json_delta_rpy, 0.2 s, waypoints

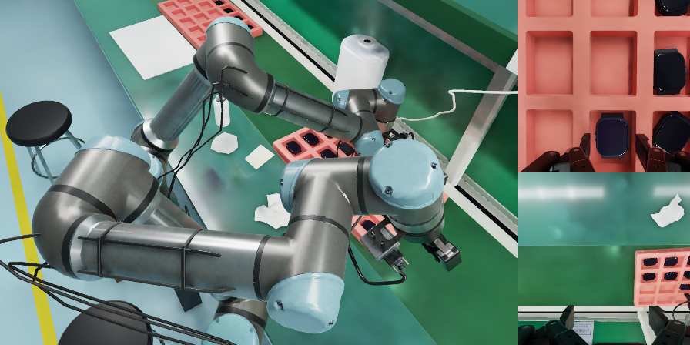R 370 -326 417, 48 -2 -88, 2 100 -2, 87. L 697 69 38, 0 1 -100, -100 -6 0, 56. Camera -53 -460 1011, 32 54 -78, 86 -51 0

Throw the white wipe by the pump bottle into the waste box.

{"left": {"position": {"x": -25.6, "y": 0.1, "z": 32.5}, "rotation": {"roll": -0.3, "pitch": 0.2, "yaw": -1.4}, "grip": 0.27}}
